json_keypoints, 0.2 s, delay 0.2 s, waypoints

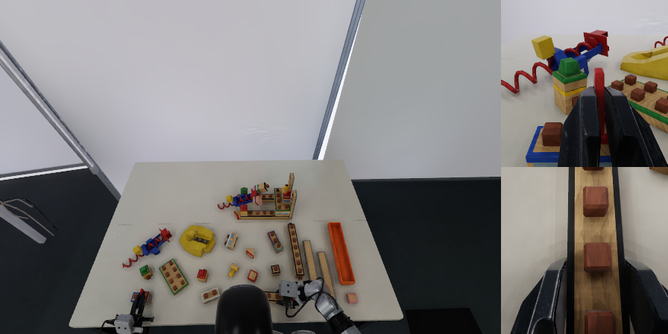R 184 -122 24, 9 72 -69, 99 -10 2, 31. L 199 370 68, 99 -7 9, -7 -100 1, 5. Camera -64 -9 1015, 67 -3 -74, -4 -100 0
{"right": {"points": [173.3, -208.4, 106.5, 158.7, -119.1, 23.6, 209.8, -124.4, 24.8]}, "left": {"points": [79.3, 378.9, 57.4, 197.6, 357.5, 67.7, 199.5, 382.6, 67.6]}}

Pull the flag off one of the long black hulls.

{"right": {"points": [170.9, -211.6, 103.2, 162.2, -124.9, 18.5, 200.3, -129.3, 18.7]}, "left": {"points": [80.4, 379.4, 58.3, 197.9, 349.3, 70.4, 201.0, 391.9, 70.5]}}
